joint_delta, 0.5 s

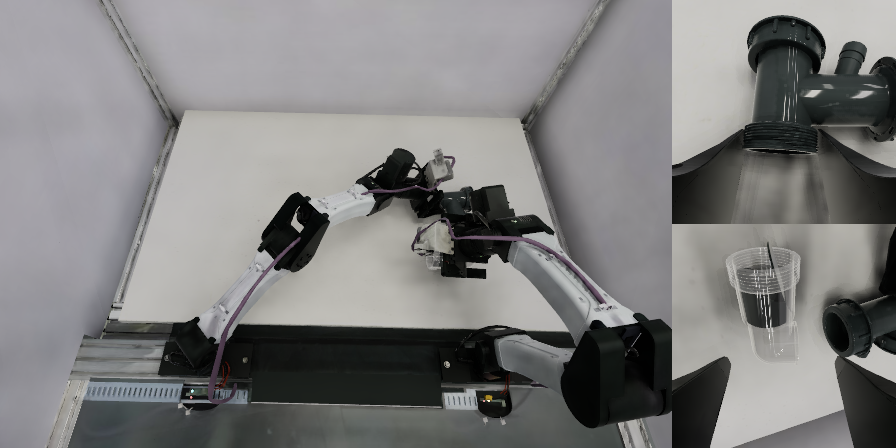R joints 9 68 43 -45 -9 -79, 243 -274 86, 31 20 -93, 95 -3 31, 86. L joints -46 158 128 8 35 12, 420 -253 34, 12 -94 -31, -99 -13 2, 57. Camera -120 20 846, 49 1 -87, 2 -100 0

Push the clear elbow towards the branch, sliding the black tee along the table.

R561597421661507558501 L500500500500500500460
